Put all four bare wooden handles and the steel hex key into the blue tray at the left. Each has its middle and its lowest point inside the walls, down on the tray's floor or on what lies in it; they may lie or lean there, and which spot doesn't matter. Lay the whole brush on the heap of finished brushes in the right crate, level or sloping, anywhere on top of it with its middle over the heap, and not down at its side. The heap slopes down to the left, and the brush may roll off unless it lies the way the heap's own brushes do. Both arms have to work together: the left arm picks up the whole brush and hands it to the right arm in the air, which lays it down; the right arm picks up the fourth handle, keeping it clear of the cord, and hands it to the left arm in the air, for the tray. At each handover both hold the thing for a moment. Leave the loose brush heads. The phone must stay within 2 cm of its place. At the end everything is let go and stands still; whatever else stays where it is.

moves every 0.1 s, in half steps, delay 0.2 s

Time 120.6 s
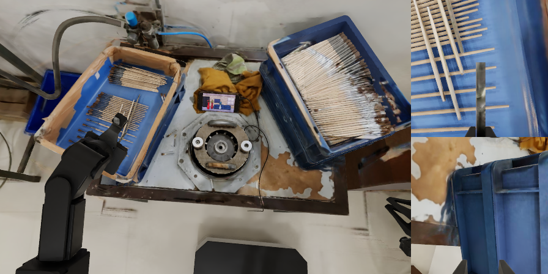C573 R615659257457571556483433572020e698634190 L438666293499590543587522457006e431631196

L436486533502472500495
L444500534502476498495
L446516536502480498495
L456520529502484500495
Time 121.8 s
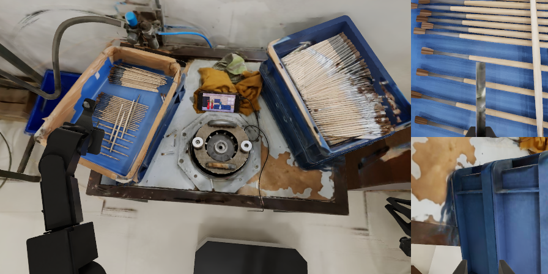C573 R615659257457571556483433572020e698634190 L417681304488591540596521481006e436633208

L507510508
L507510510
L507510508
L507510510
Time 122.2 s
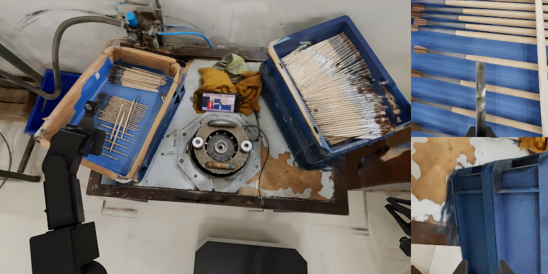C573 R615659257457571556483433572020e698634190 L417685304488591540596521481006e436634209

L507504508
L507500508
L507494508
L507494510
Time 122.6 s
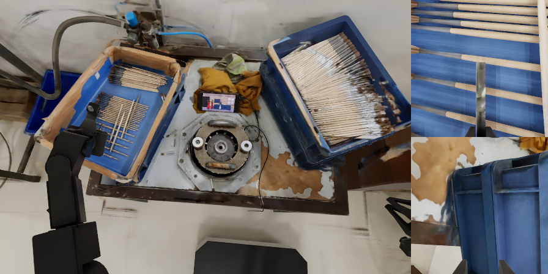C573 R615659257457571556483433572020e698634190 L417687304488591540596521481006e437635209

L507494510
L507492508
L507492508
L509494507
L509492507
L509494507
L507494508
L509492507
L509492507
L509494507
L507492508
L509494507
L509492507
L509494507
L509494507
L509494507
L509492507
L509492507
L507494508
L507494508
L509494507
L509492507
L509494507502502500514
L507494508502502500507
L507494508502502500505
L509494507
L507492508
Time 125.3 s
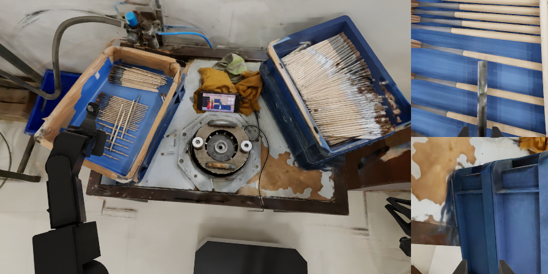C573 R615659257457571556483433572020e698634190 L417687304488591540596521481013e437635209

L509494507
L507484508502502500508
L509474507502502500508
L508438503504502500506
L512400501
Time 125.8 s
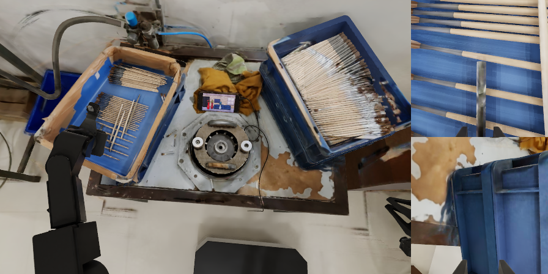C573 R615659257457571556483433572020e698634190 L417686304487591538596521481020e437633209

L516376497508502497500
L517372491510504497500
L509416491510502497500
L500460494508500497500
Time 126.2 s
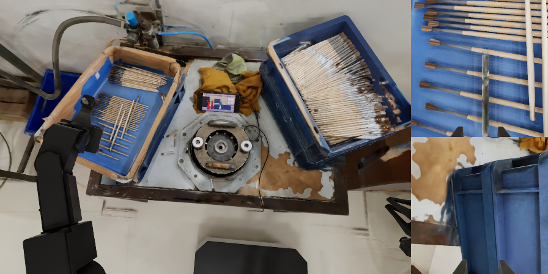C573 R615659257457571556483433572020e698634190 L420669303487592538595522479021e436630208

L495490492
L496492494
L496492494
L496492494
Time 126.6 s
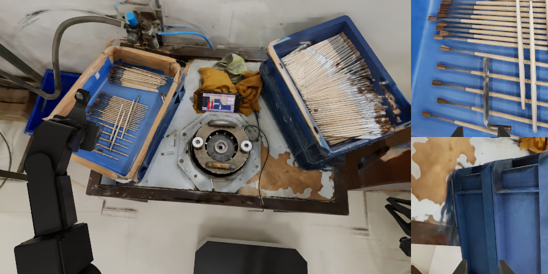C573 R615659257457571556483433572020e698634190 L420664303487591541595522480021e436628206

L496492494
L496492494
L498492496
L500492498
L502494502
L502496502
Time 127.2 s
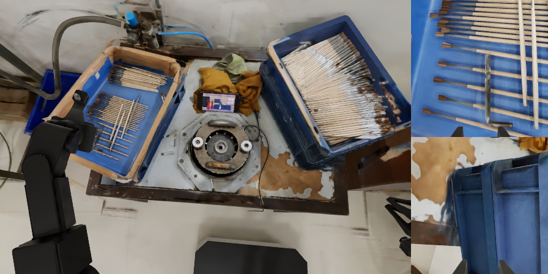C573 R615659257457571556483433572020e698634190 L419664302488590541596522480021e435628206

L502496500
L500494500
L502494502
L500494500
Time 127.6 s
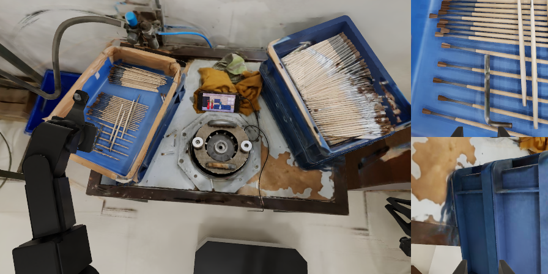C573 R615659257457571556483433572020e698634190 L419664302488590541595522480021e435628206

L500496500
L500496500
L500494502
L500494502
